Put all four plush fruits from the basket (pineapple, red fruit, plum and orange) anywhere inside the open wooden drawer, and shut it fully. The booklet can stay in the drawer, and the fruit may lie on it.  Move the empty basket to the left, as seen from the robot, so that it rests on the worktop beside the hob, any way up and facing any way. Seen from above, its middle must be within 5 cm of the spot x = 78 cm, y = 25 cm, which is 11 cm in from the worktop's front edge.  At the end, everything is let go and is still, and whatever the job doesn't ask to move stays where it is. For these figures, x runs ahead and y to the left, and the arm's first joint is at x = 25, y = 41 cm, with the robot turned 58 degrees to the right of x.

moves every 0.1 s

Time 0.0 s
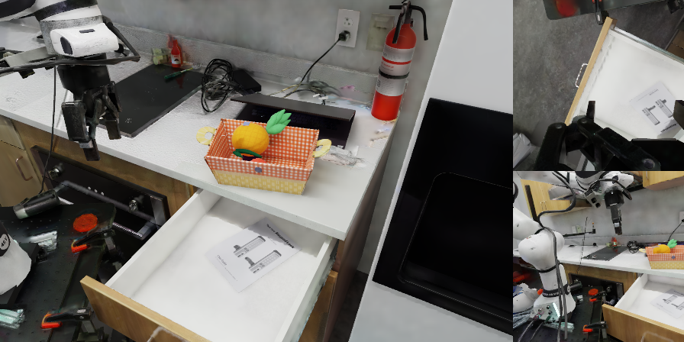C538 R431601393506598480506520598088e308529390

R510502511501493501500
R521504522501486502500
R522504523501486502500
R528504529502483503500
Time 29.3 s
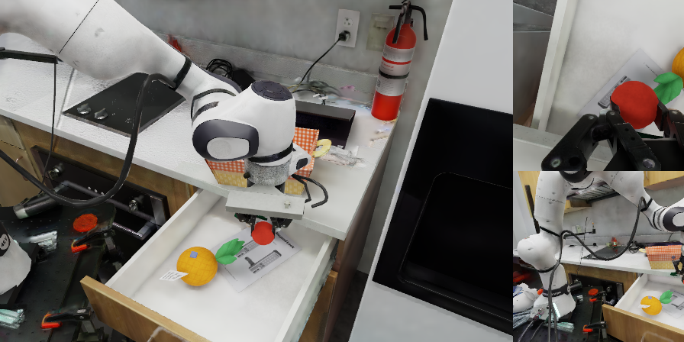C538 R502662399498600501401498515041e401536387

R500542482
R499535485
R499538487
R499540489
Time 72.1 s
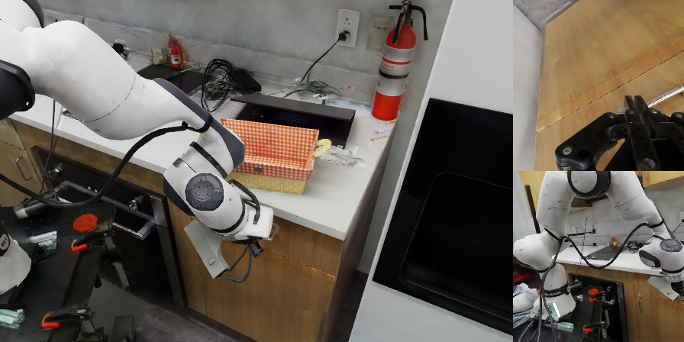C538 R496687418523588541448476582010e409545378

R468434483495520516515
R468432485494520516510
R467434483494521516516
R467437480495522516508
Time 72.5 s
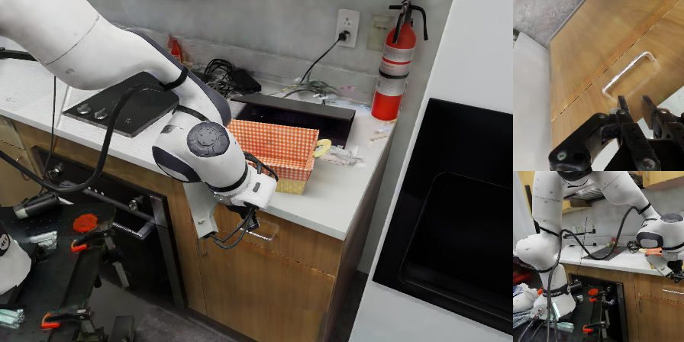C538 R495666419519592535468472590027e396532387

R470442482495523516515
R473445484495523517508
R480447493495521516512
R489446502496519514506
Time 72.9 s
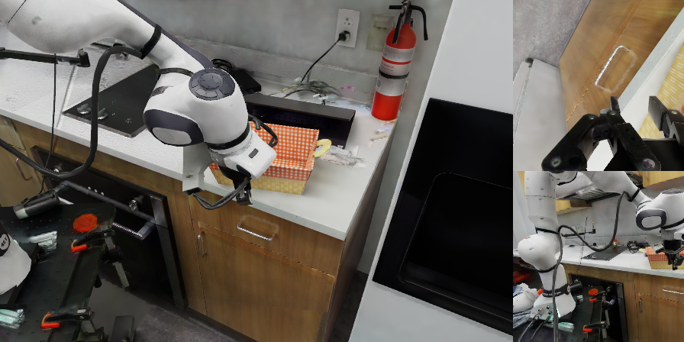C538 R493648421513595530492471595042e384526390

R499448511496518513509
R506451518497517512506
R511455521496516512509
R515458522496516512505
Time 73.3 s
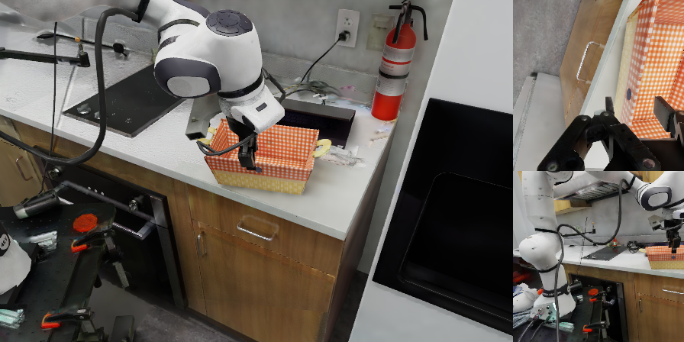C538 R496629432508596527510472595053e381524392

R511476510496511510500
R507493497497507507500
R502509486497504506500
R499515481496502505500
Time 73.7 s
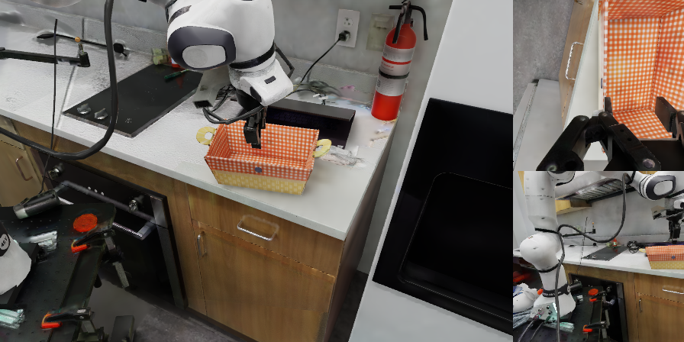C538 R499622438506596527518472594054e382525393

R497515480496501504500
R496512480496501503500
R496508483497501503500
R496505489
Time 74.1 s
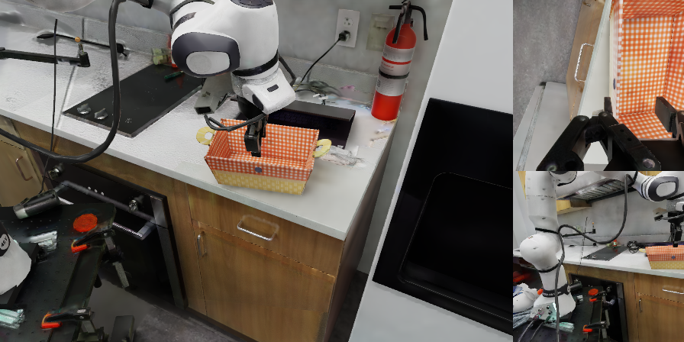C538 R499625433503597524520476595054e384526393

R497502495
R498500499
hold
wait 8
R499514503
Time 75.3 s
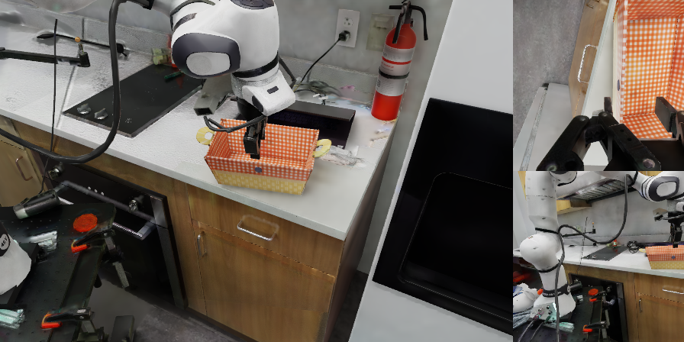C538 R498626433503597523520477595054e384526393

R499529506
R500530506
R503540508
R506544510
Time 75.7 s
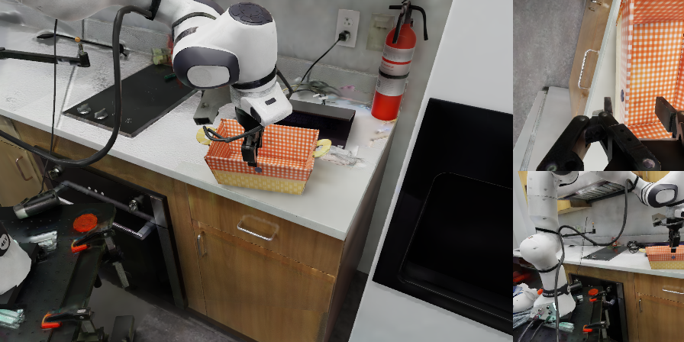C538 R497632434501597523520477595054e386527393

R506537509
R506532508
R506525507
R506517506501500497460
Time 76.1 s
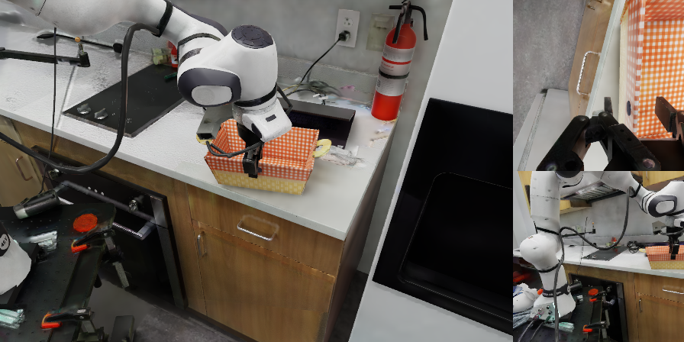C538 R497642436501597523520477595052e390529394

R506512505501500497460
R505508504501500498460
R504506503501500498460
R504505503501500498469
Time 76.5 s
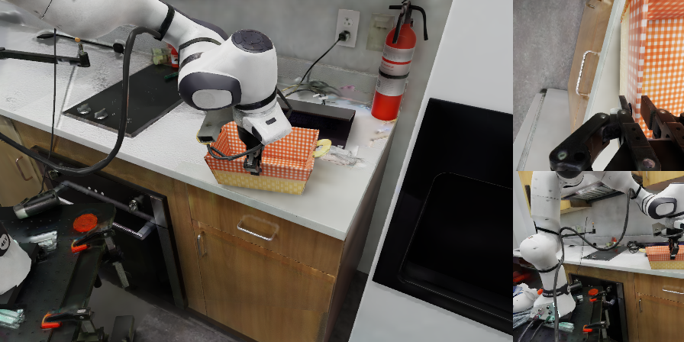C538 R497644436501597523520477595021e391530394

R504505503501500498478
R504505503501500498488
R504505503501500498494
R496485507501500498494
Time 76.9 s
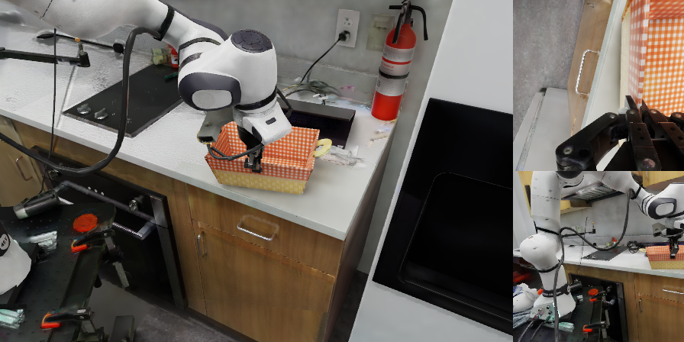C538 R498644436502597523520477595006e391530394

R487466511501500499494
R487467510
R487470506
R487479502
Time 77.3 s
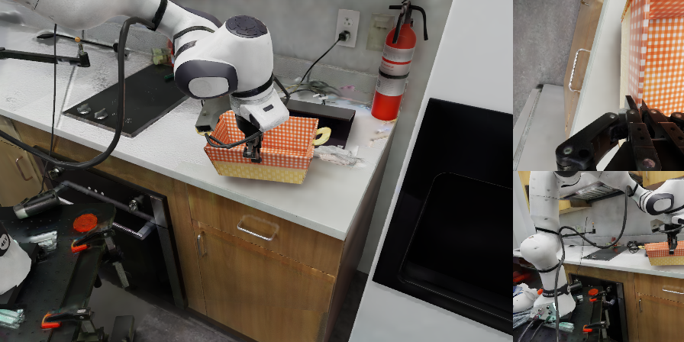C538 R497639439504597523518476595006e388528395

R489487499
R490491498
R491492499
R493492499
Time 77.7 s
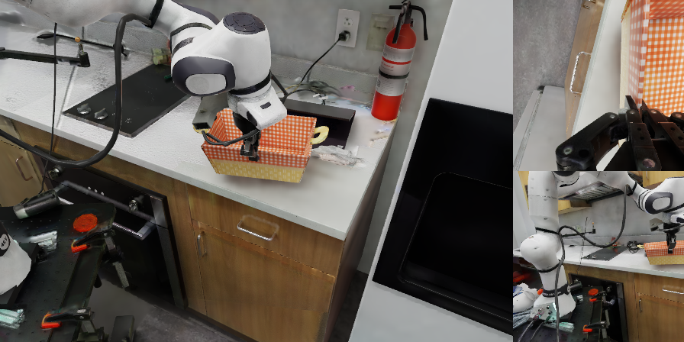C538 R496637439503597523519477595006e387527395

R495492499
R497495499
R499498499
hold
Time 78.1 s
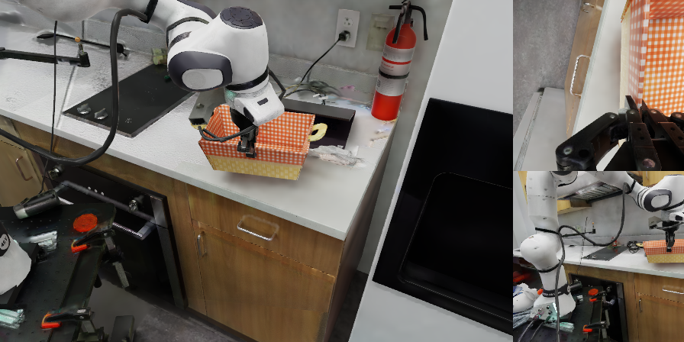C538 R494635439503597524520476595006e385526395

R501502499
R501502499
R502501500
R502501500
R502501501
R502501501
R502501501
R502501501
R489501507500502499494
R475501514500504499494
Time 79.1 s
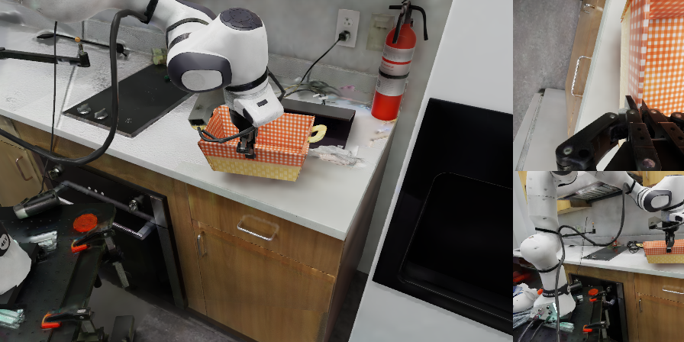C538 R493636439502597524521476595006e384526395

R463501520500506499494
R454498524500507499494
R450496525499507498494
R449495522499507498494
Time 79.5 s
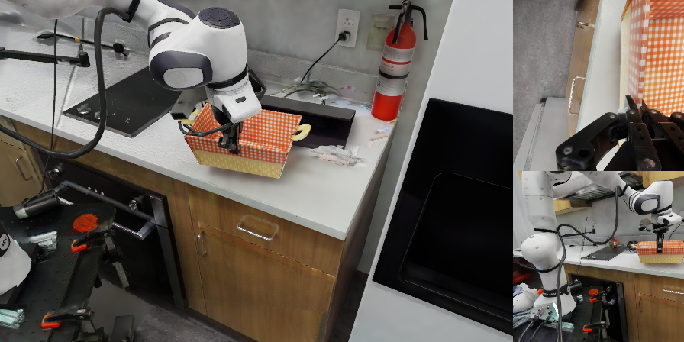C538 R483637446502597524526476594006e378524395

R449495521499508497494
R449496520500508497494
R450496519500508497494
R450496519500508497494
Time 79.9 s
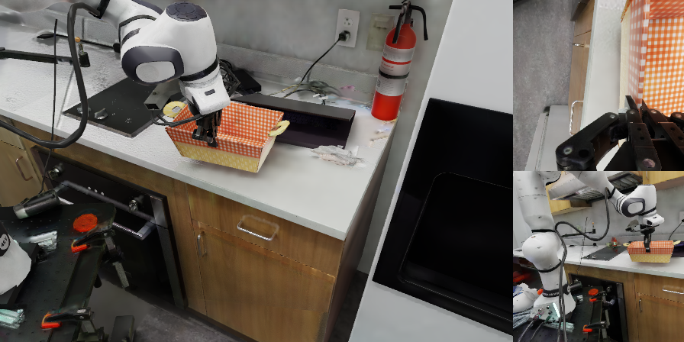C538 R469636453504597523532477592006e368521396

R451496519500508497494
R451496519500508497494
R452497519500508497494
R452498519500508497494
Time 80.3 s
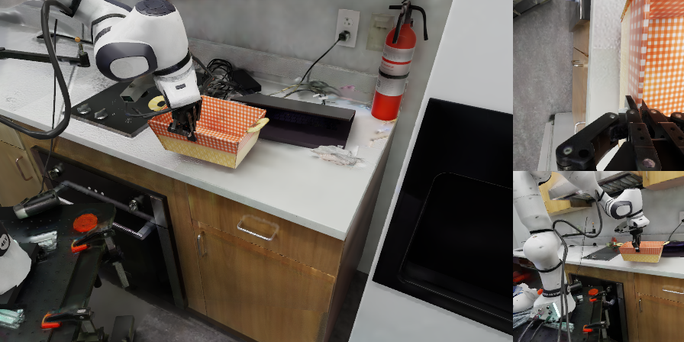C538 R455637460506597523539477589006e358519395

R455499518500508497494
R467499512500506497494
R475504509500505497494
R482509506500504497494
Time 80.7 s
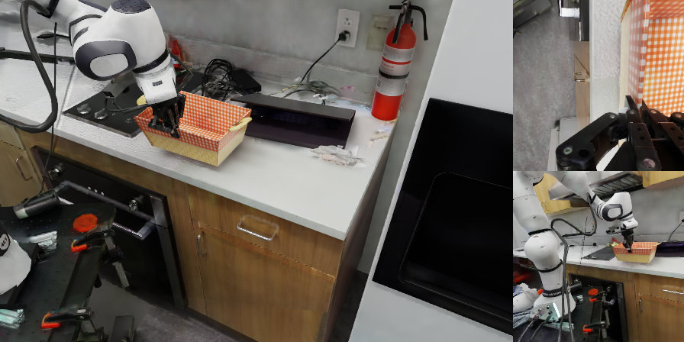C538 R445638464507597522543477587006e352518395

R485512506500503498494
R487513507
R489510507
R492508508
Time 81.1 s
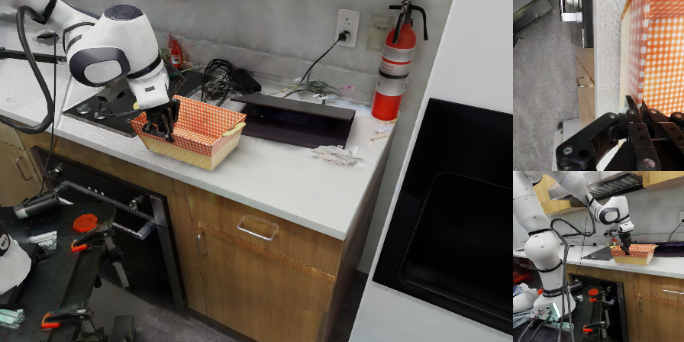C538 R441642465508597521545478587006e351518395

R493507508
R494507508
R494508508
R496506508
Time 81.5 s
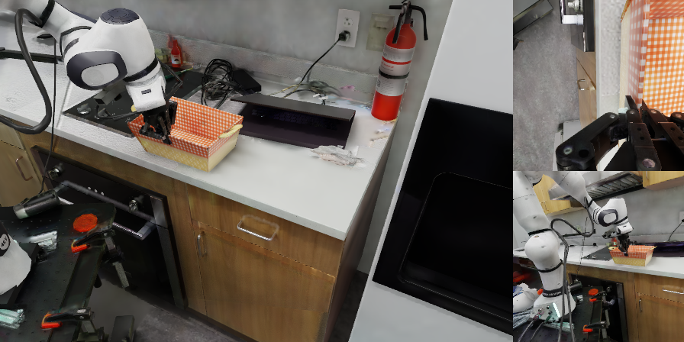C538 R439643465508597521545477587006e351518395

R498506507501501498534
R499506507501501498534
R499506506501501499531
R499506506500501499523
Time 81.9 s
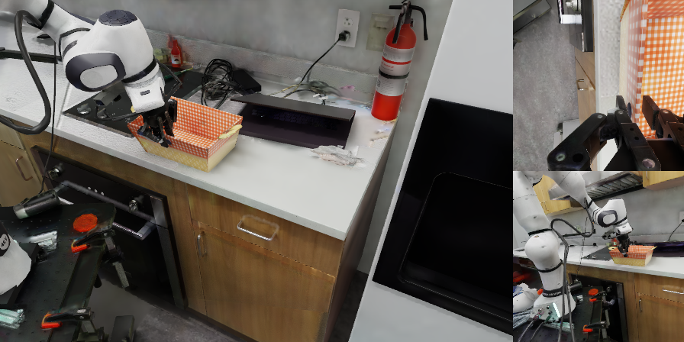C538 R439644466509597522545477586031e351518396

R499505505500500499513
R499504505
R499504505
R499504505
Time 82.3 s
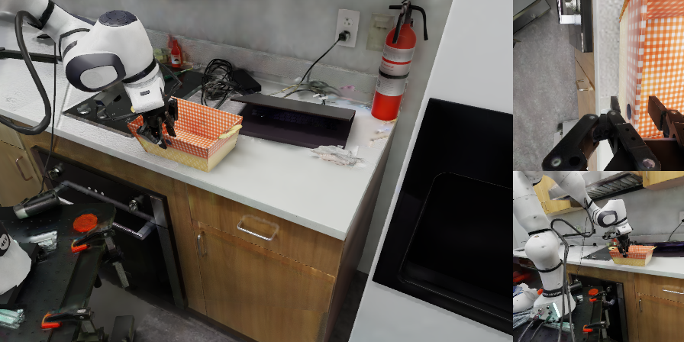C538 R439644466509597522545476586039e351518396

R499504504
R499503503
hold
hold
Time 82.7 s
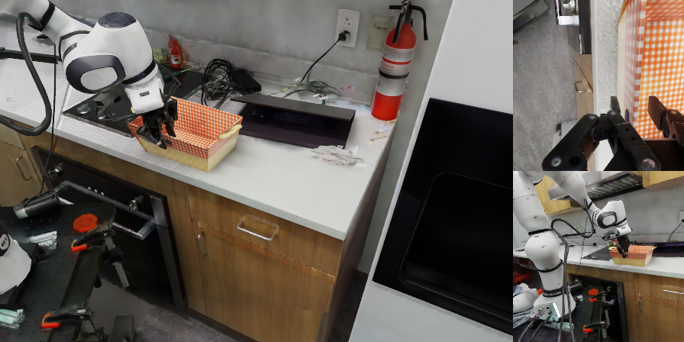C538 R438645467510597522545476586039e352518396

hold
hold
hold
hold
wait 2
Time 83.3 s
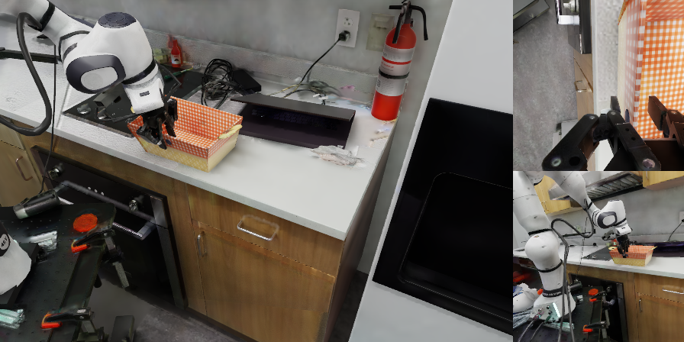C538 R438645467510597522545476586039e352518396

hold
hold
R498478494500500500532
R496456488500500500532
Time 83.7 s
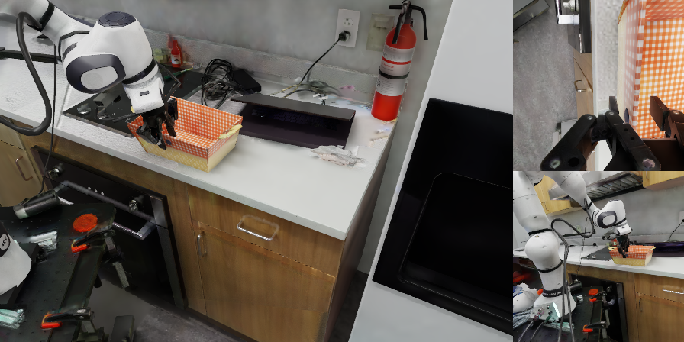C538 R438644467510597522545476586047e350519395

R491436480500500500538
R486423474500500500529
R481419469501500500526
R477421467501499500517
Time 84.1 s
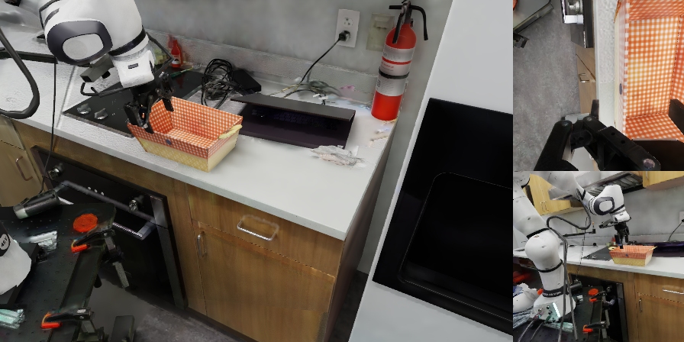C538 R437625461511597521546476585084e335519390

R481444475501498500508
R485467484
R490487492500497501500
R493499496500497502500
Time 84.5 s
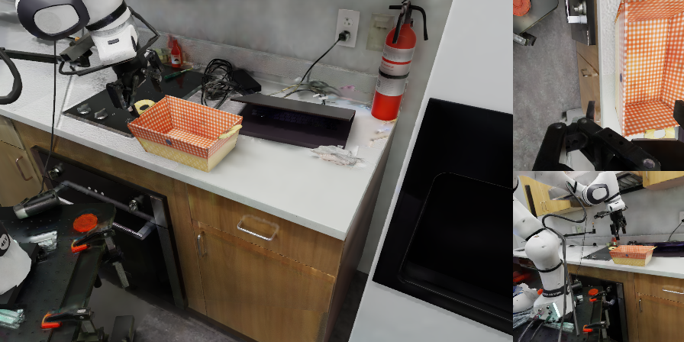C538 R434613457513597522547475585088e324522385

R495503497500497503500
R495502497500497503500
R497501498500498502500
hold
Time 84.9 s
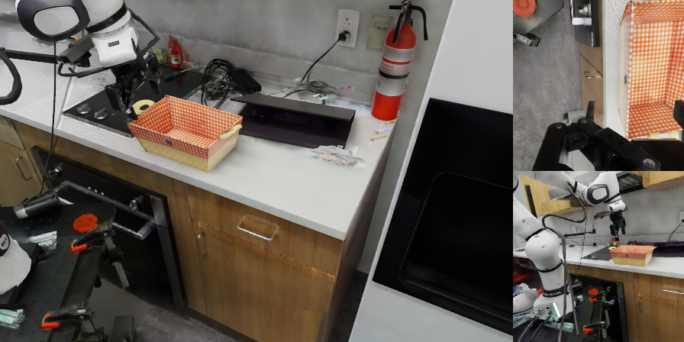C538 R433614456510597521545476586088e324522385

hold
R499499502
R500499502
R500498502
R500498502
R500498502
R500498502
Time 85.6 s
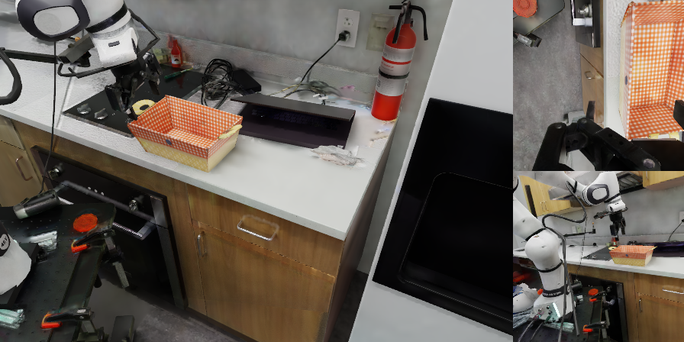C538 R433614456510597521545476586088e324522385

R500499502
hold
hold
hold
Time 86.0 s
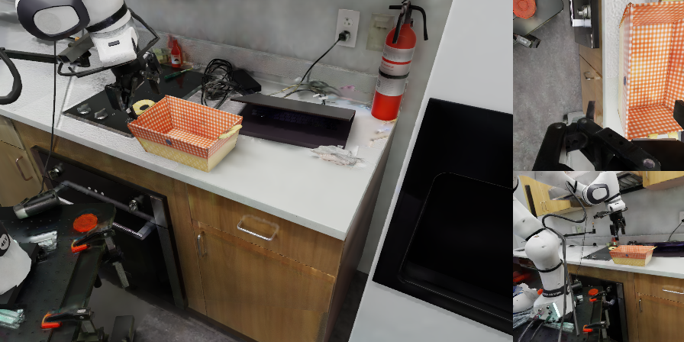C538 R433614456510597522545476586088e324522385

hold
hold
hold
hold
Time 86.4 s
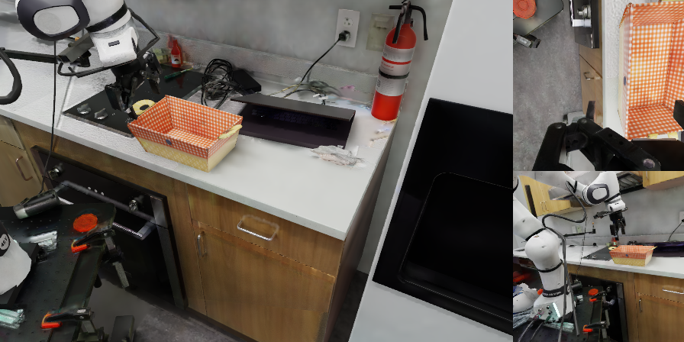C538 R433614456510597522545476586088e324522385

hold
hold
hold
hold
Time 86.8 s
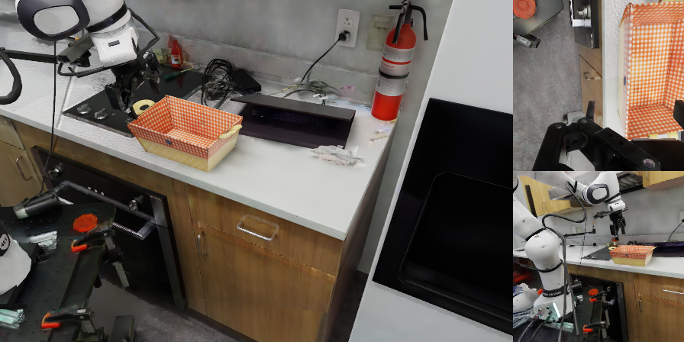C538 R433614456510597522545476586088e324522385

hold
hold
hold
hold
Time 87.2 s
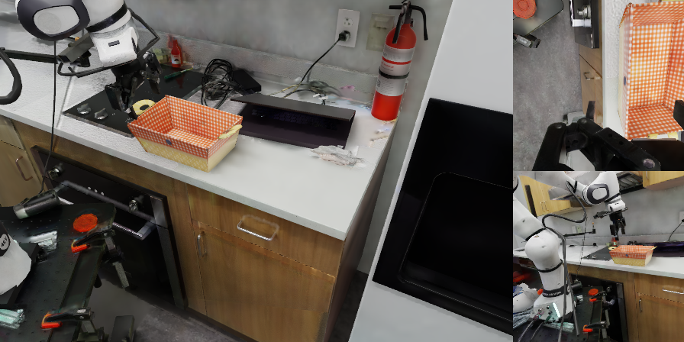C538 R433614456510597522545476586088e324522385

done
